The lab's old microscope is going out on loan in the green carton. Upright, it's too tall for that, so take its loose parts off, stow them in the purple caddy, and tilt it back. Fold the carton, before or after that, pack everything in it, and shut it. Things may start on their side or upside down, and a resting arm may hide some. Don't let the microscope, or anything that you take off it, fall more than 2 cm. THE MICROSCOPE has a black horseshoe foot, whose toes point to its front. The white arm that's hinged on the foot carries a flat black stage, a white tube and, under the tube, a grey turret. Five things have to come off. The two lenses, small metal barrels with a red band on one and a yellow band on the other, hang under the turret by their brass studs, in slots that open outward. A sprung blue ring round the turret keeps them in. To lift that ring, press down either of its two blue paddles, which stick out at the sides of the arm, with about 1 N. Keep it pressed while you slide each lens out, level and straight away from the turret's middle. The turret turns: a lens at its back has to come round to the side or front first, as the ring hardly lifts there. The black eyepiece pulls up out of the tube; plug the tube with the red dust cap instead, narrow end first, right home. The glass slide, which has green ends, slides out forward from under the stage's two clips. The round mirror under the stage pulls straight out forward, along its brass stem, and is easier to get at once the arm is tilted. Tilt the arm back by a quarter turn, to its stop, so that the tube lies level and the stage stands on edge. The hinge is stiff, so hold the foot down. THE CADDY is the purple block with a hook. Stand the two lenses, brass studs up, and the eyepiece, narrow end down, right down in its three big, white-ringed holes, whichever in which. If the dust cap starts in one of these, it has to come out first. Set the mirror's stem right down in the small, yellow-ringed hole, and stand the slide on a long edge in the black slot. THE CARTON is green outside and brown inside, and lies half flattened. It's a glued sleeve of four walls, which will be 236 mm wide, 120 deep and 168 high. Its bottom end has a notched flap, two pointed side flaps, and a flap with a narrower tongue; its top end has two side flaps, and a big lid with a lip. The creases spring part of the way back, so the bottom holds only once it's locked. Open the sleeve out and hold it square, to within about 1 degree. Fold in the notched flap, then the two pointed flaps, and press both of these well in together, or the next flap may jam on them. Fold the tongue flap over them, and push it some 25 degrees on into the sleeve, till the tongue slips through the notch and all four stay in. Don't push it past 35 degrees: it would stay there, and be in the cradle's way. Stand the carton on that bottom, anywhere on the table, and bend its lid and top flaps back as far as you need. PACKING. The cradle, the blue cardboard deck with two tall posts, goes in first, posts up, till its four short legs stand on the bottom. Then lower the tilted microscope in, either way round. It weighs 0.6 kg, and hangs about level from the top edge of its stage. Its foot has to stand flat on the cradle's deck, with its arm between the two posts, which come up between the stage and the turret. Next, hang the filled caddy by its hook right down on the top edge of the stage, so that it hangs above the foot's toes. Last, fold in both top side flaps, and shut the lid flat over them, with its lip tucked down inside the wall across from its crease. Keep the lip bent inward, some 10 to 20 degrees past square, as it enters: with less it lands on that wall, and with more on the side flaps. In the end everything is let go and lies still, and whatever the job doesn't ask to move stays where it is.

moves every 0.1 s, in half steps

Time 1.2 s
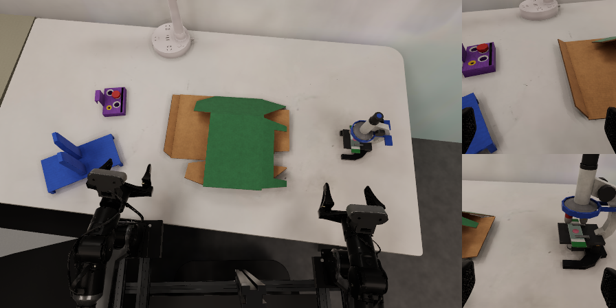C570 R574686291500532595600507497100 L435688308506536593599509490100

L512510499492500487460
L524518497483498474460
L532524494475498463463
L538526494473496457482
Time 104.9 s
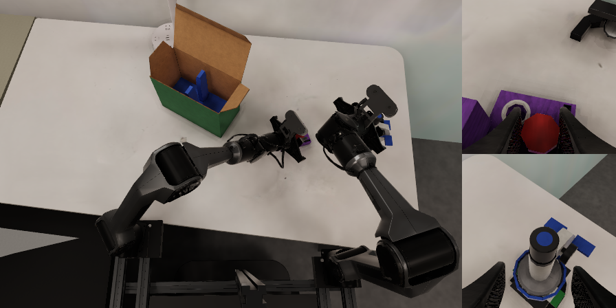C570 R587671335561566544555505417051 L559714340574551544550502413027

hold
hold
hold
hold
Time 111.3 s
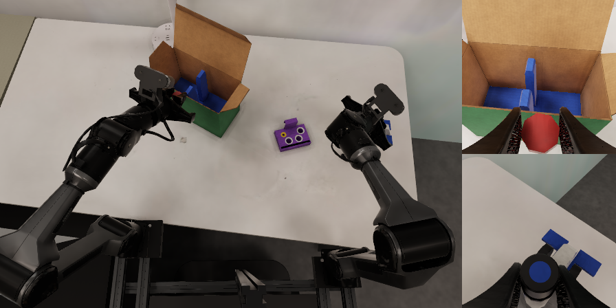C570 R595676338562565544554505416026 L470658344534553578591502459027

R502504500 L496498500
R502504500
hold
R502502498
R502502498
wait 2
R502504500
R506492501502500496490
R510480503503500494490
R513464505505500491490
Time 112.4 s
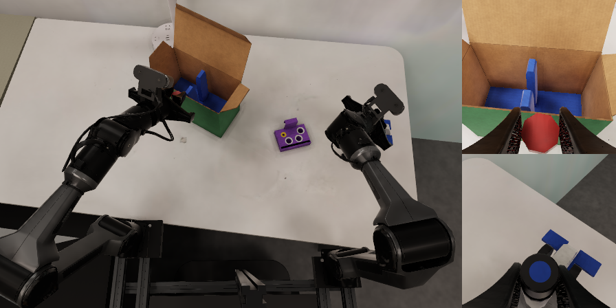C570 R595676339562565544554505416026 L470657344534553578591502459027

R513450507505500491490
R508428503505498491490
R502408502505496491490
R481400490507482491490
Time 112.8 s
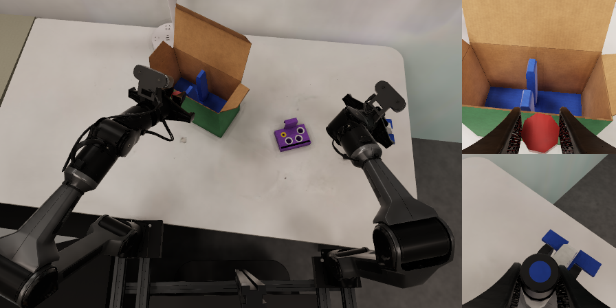C570 R595674339562566543555503417026 L470657344534553578591502459027

R459396481509468493490
R443402475511460495490
R435414476511456495490
R433422476512452497490
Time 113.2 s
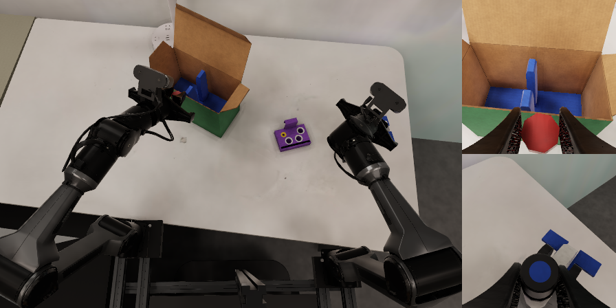C570 R589667334555565552567502426026 L470657344534553578591502459027

R433426478512450497490
R433424480512450497490
R435424479514450496490
R437424479514450498490
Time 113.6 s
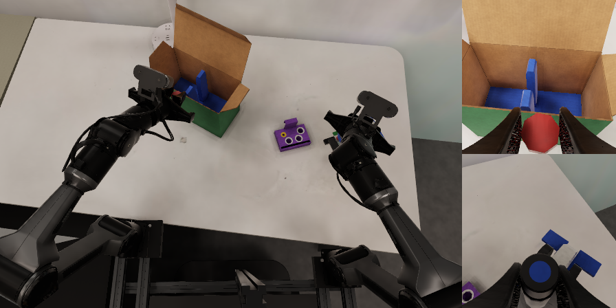C570 R578663328539567563584501446026 L470657344534553578591502459027

R437424477514450498490
R435424479516448500490
R435426479516448500490
R435426481518448500490
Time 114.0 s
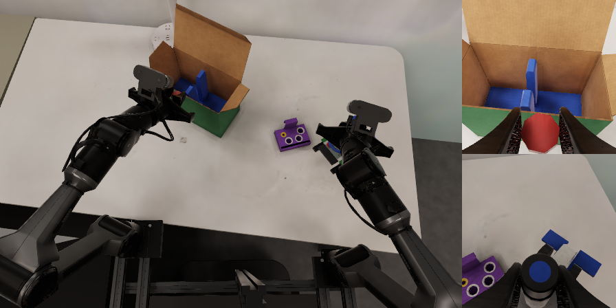C570 R570660322523568570594502467026 L470657344534553578591502459027

R435426481518446502490
R436426483520446502490
R432426486521446504490
R434426488523446505490
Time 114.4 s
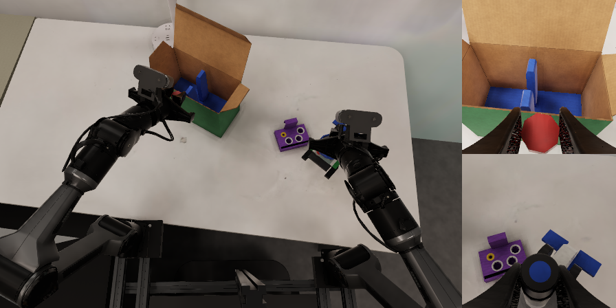C570 R562659317505570571600502491026 L470657344534553578591502459027

R436424489523448505490
R437422491525448505490
R435420494527448507490
R435420496529448509490
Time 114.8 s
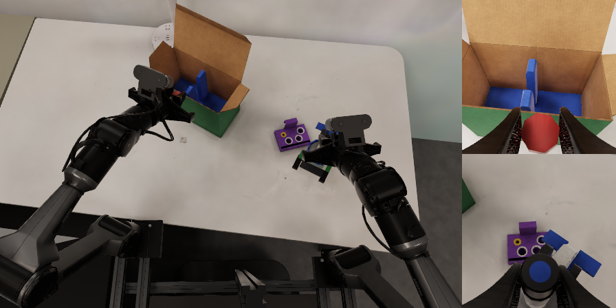C570 R555659313486572568599504516026 L470657344534553578591502459027

R433418498531448508490
R432418500531450508490
R434418502531452510490
R434422506529454511490
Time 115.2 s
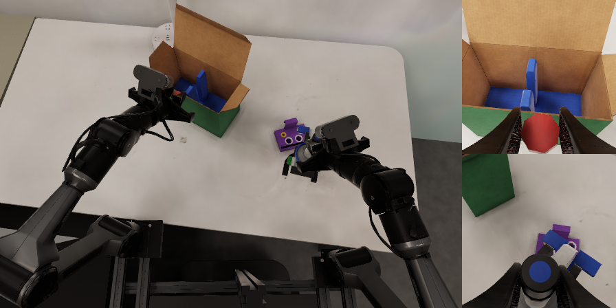C570 R548659311467572562591507540026 L470657344534553578591502459027

R432428508529454511490
R428432506527454511490
R429432508527456511490
R429434508525456511490
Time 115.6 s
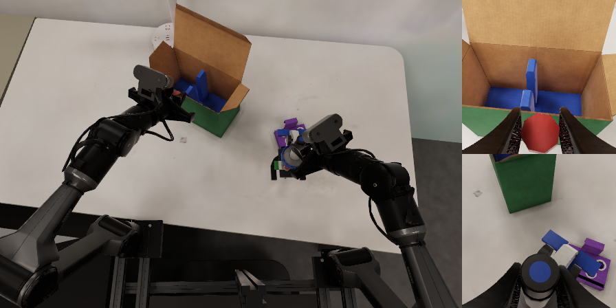C570 R539660310452571551578509562026 L470657344534553578591502459027

R427436509526456513490
R425438509524456513490
R420438507524456513490
R416440506524456515490
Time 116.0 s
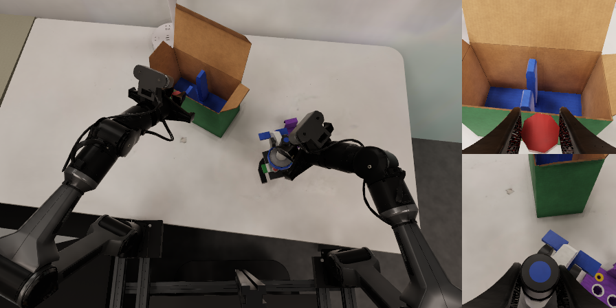C570 R531663310440570538561510578026 L470657344534553578591502459027

R414442504524456515490
R409444501522454516490
R407446497520454516490
R407446495518456516490
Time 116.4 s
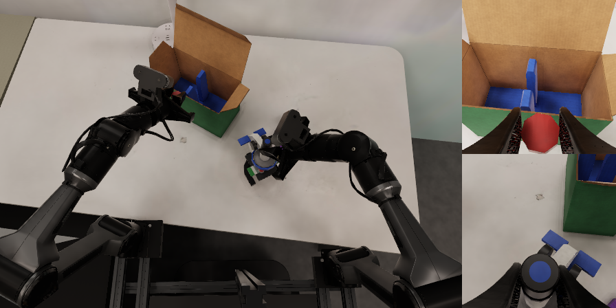C570 R521666310432570523541510591026 L470657344534553578591502459027

R409446493518456518490
R410446490516458518490
R410446489516458520490
R410450487516460520490
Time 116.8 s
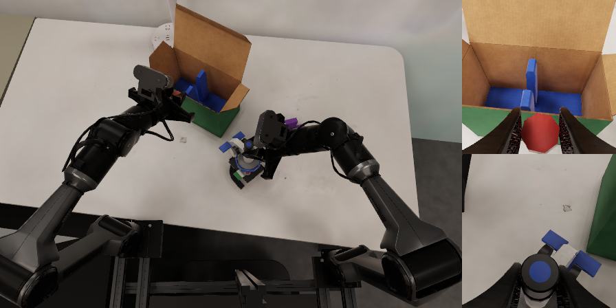C570 R511669310428569507520511597026 L470657344534553578591502459027

R410454485515460520490
R430462486515470520490
R448466490512480519490
R465468492512488519490
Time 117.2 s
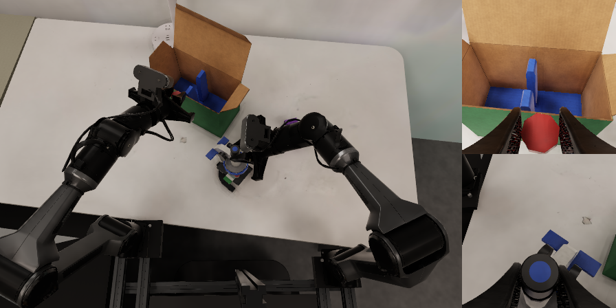C570 R505674309427568497506510599026 L470657344534553578591502459027

R473470495512494517490
R475464497510496517490
R479468496508498513490
R483476496507498509490
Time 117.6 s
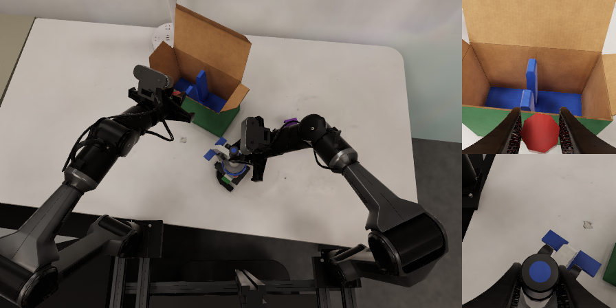C570 R504675309426567498504508600026 L470657344534553578591502459027

R486480498507498509490
R488484497505500507490
R488488497505500505490
R490492497505500505490
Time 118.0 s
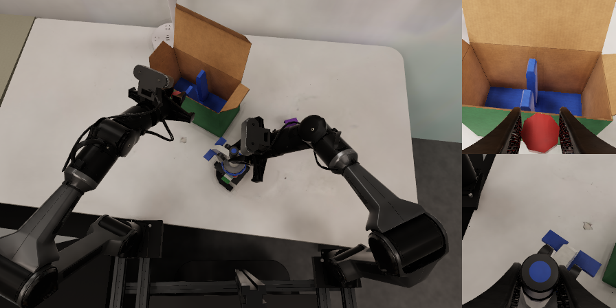C570 R504675308425566498504507600026 L470657344534553578591502459027

R492496499504500504490
R492500499
R490498499
R490498501
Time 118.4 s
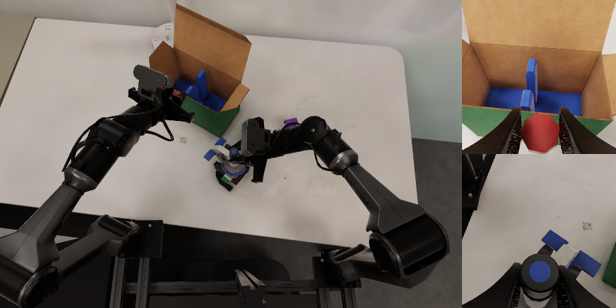C570 R504675308425566498504507600026 L470657344534553578591502459027

R492498501
R492498501
R490498499
R490498499
R490498499
R492498501
R490498499502500502526
R490498499502500502526
R508476499502500502521
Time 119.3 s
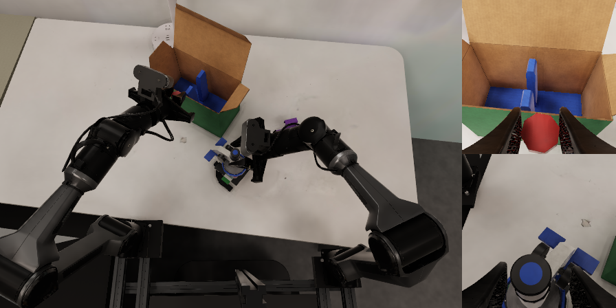C570 R505677309426567499505507600050 L470657344534553578591502459027

R524448495
R522418481511502507500
R515394472519508510500
R504392463524516515500
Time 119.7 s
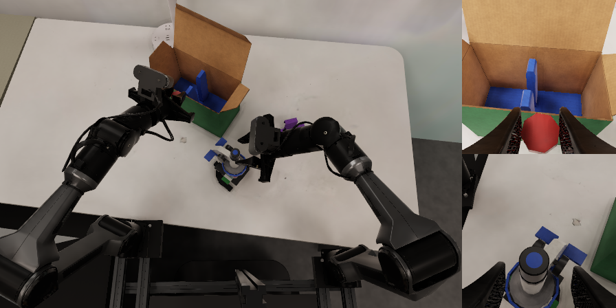C570 R509668307425566506510502600051 L470657344534553578591502459027

R497400460524524517500
R497438472516532514500
R498468482507538511500
R501496494501538506500
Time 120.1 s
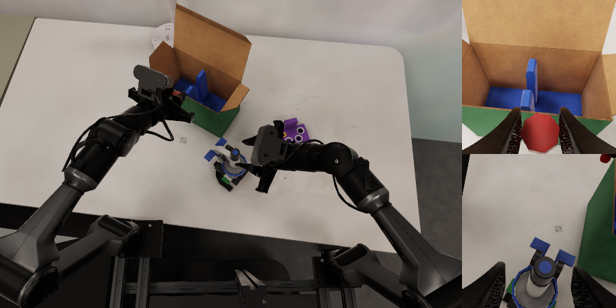C570 R509662303426563524528496596051 L470657344534553578591502459027

R502506500496534504500
R500502502496526504500
R498498500499524506500
R496494498501522510500
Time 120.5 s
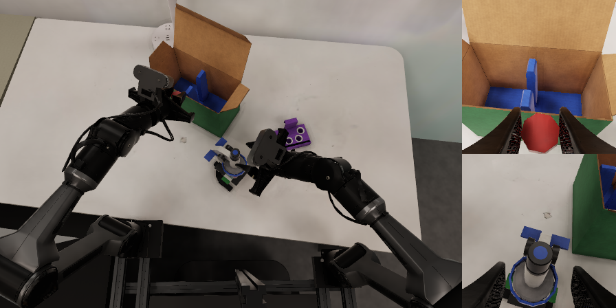C570 R510666304431565533542499591051 L470657344534553578591502459027

R496492500503520512500
R494490501503518512500
R492488499504522518500
R487486495505528524500
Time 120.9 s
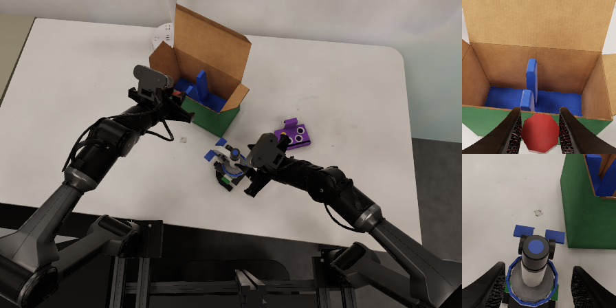C570 R509670304434563542556503583051 L470657344534553578591502459027

R489480495507520521500
R490474497506512515500
R492470497507502509500
R492472497505500507500
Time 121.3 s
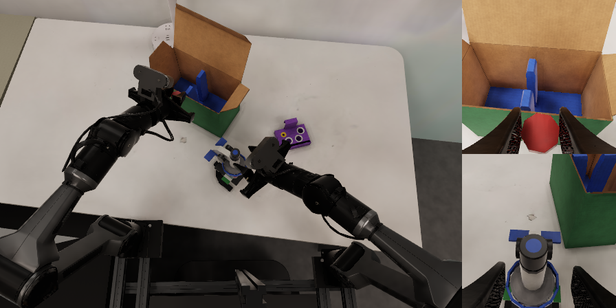C570 R509671304435560548562505578051 L470657344534553578591502459027

R491472495505498507500
R491472495505498507500
R491472495505498507500
R491472495505498507500
R491472495505498507500
R491472495507496507500
R491472495507496507500
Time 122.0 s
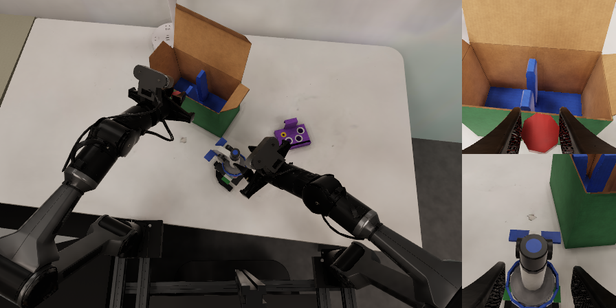C570 R509671304435560547562505579051 L470657344534553578591502459027

R491472495507498507500
R491474495505498507500
R493474495505498507500
R493474495505498505500
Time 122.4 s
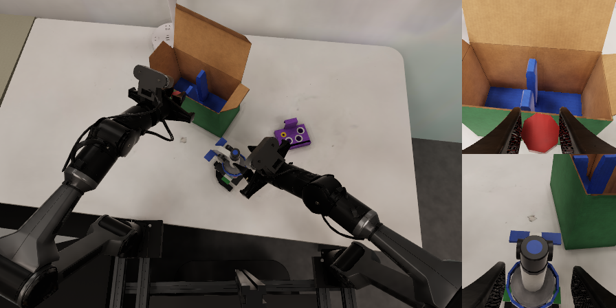C570 R509671304435559548562505579051 L470657344534553578591502459027

R493474493505498505500
R493474493503498508500
R493472495505498507500
R491474493505496505500
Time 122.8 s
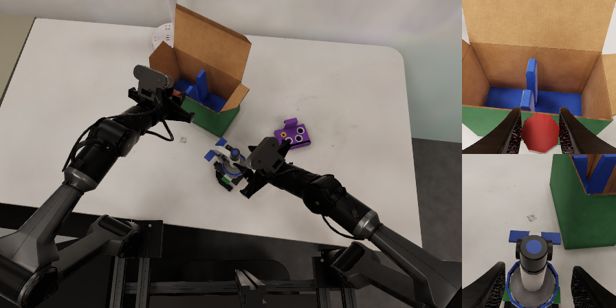C570 R509671304435559548562505578051 L470657344534553578591502459027

R491474493505498505500
R491474493505498507500
R491474493505498507500
R491472493505496507500
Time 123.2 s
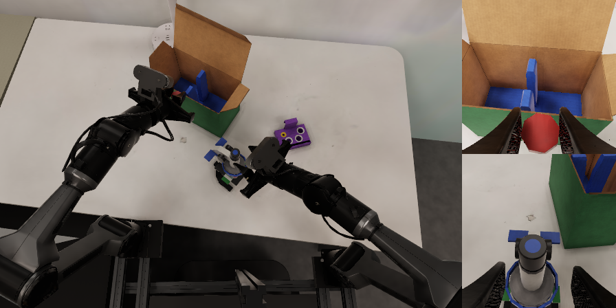C570 R509671304435559548562505578051 L470657344534553578591502459027

R491472495505496507500
R491474495505496505500
R493474493505498505500
R493474495505498505500
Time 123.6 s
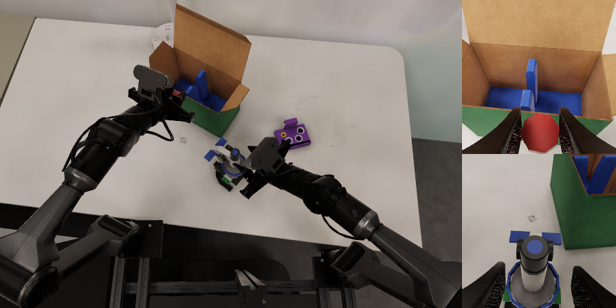C570 R509671304435559548562505578051 L470657344534553578591502459027

R493474493503498508500
R491474493505498507500
R491474493505496505500
R491474493505498505500
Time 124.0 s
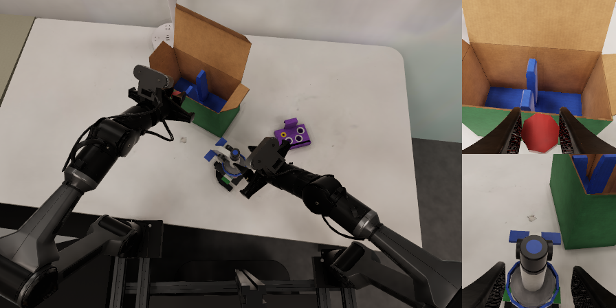C570 R509671304435559548562505578051 L470657344534553578591502459027

R493474495505498505500
R493474495505498507500
R491472495505496507500
R491472493505496507500
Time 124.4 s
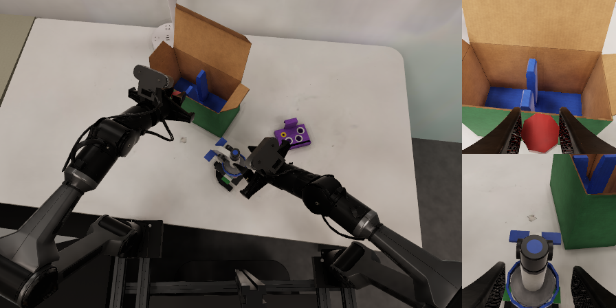C570 R509671304435559548562504579051 L470657344534553578591502459027

R491474493505498507500
R493474495505498505500
R493474495505498505500
R493474495505498505500
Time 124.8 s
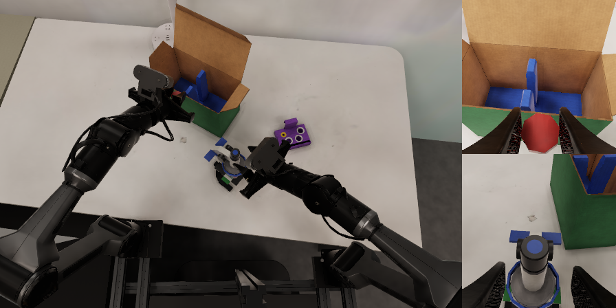C570 R509671304435559548562505578051 L470657344534553578591502459027

R493474495505498507500
R491474495505498507500
R482474500505496507500
R474476505505498509500
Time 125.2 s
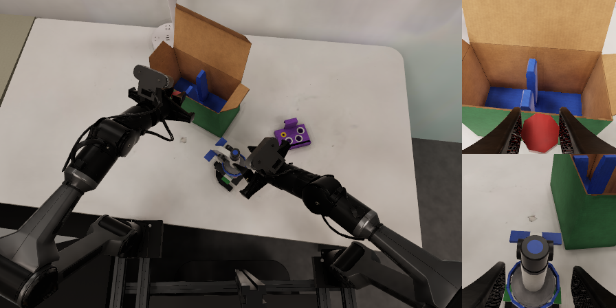C570 R508671304435559548562505579051 L470657344534553578591502459027

R471476508507498509500
R475476507507498509500
R474474505507498509500
R472474505507496509500
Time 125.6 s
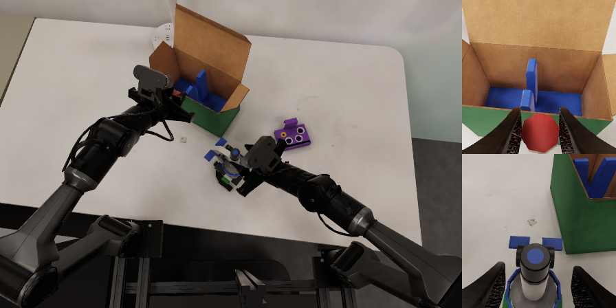C570 R506672306434558548562505578051 L470657344534553578591502459027

R473474507507498509500
R476474505507496509500
R476474505505498509500
R476474505505498509500
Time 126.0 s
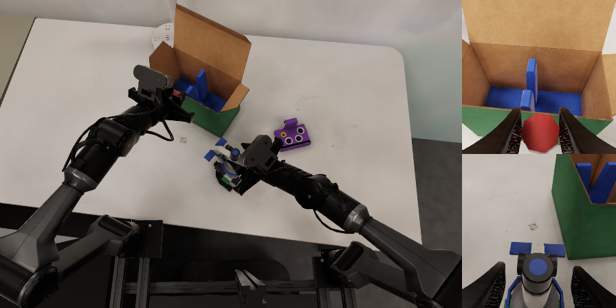C570 R504672307433556548561505579051 L470657344534553578591502459027

R480474504505498507500
R484472502507498507500
R486472500505498507500
R486472500505498507500
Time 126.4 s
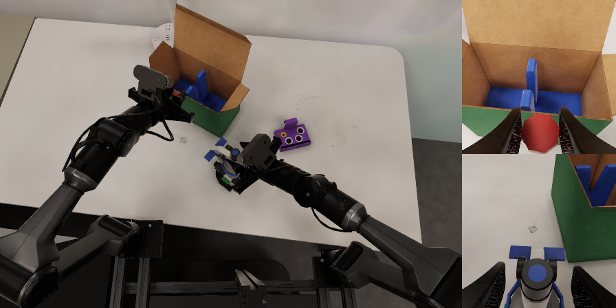C570 R504672307433556549562505579051 L470657344534553578591502459027

R488474497505498505500
R488474497505498505500
R488474497505498505500
R488474497505498505500
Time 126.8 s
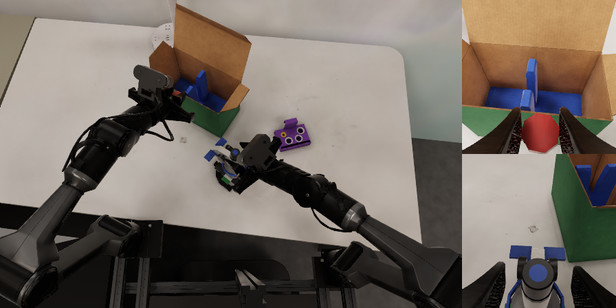C570 R503672307433556549562505579051 L470657344534553578591502459027

R488474499505498505500
R488472499505498507500
R488472499505498507500
R488474499505496505500
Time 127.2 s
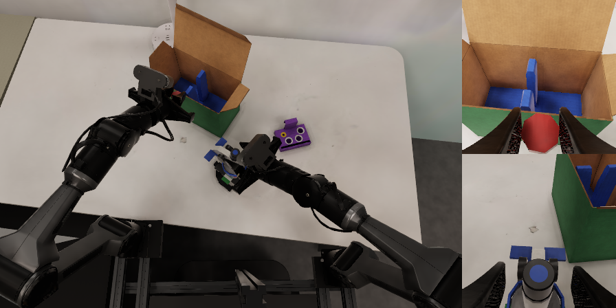C570 R503672307433556549561505579051 L470657344534553578591502459027

R488474499505498505500
R488474497505498505500
R488474497503498506500
R488474497503498506500
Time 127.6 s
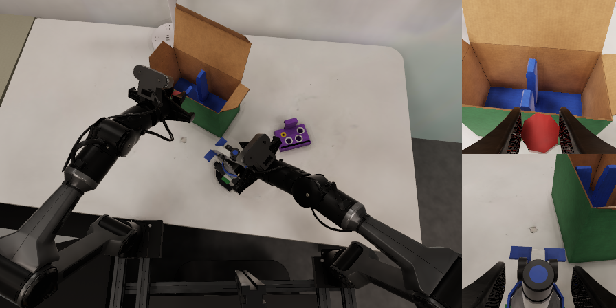C570 R503672307433556549562505579051 L470657344534553578591502459027

R488474497505498505500
R488476497505498505500
R488476497505498505500
R490476497505498505500
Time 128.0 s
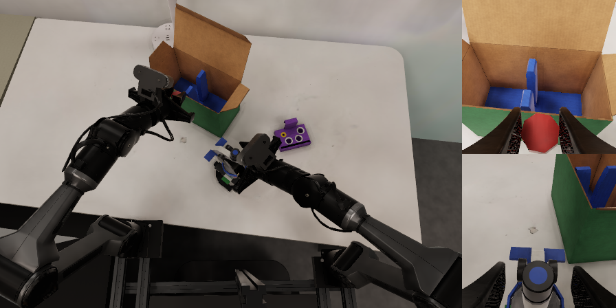C570 R503671307433555549562505579051 L470657344534553578591502459027

R490476497505498505500
R490476497503498506500
R490476497503498506500
R490476497505496505500
R488476497505496505500
R486478498505496505500
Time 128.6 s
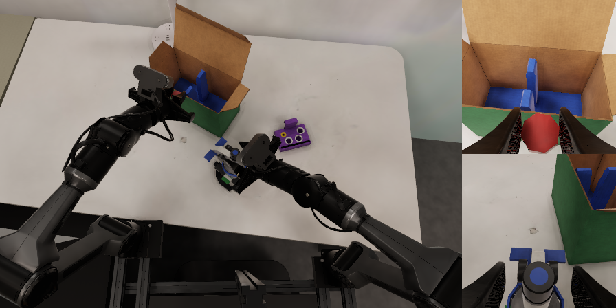C570 R503671307432555549561505579051 L470657344534553578591502459027

R484480500503498506500
R484480500503498506460
R486476500503498506460
R488472499505498507463
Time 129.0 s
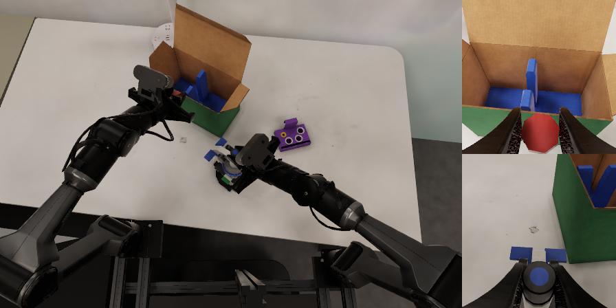C570 R503672307433556549561505579023 L470657344534553578591502459027

R488472499505498507477
R488474497505498505477
R488474497503498506477
R490474499503500508490
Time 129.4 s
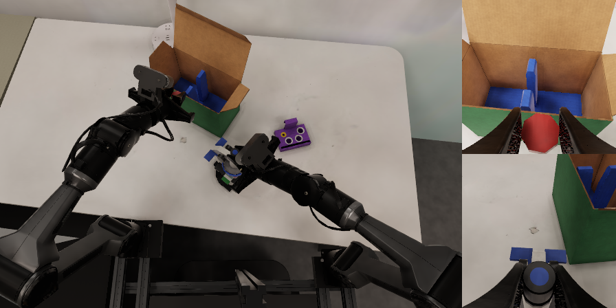C570 R503672308433556549561505579023 L470657344534553578591502459027

R490474499505498505490
R488474497505498505490
R488474497505498505490
R488474499505498505490
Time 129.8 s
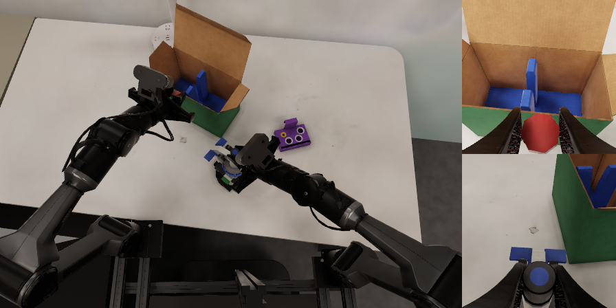C570 R503672308433556549561505579023 L470657344534553578591502459027

R488474499505498507490
R488474499505498507490
R490474499505498505490
R490474499505498505490
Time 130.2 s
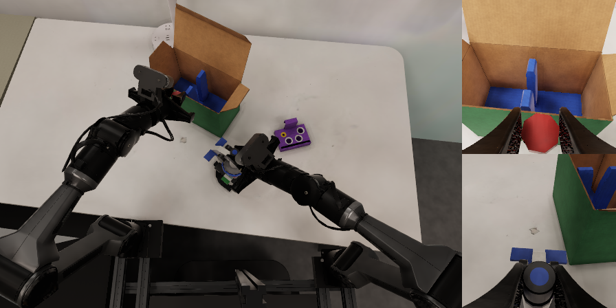C570 R502672308432555549561505579023 L470657344534553578591502459027

R490474497503498506490
R490474497505498505490
R488474497505498505490
R488474497505498505490
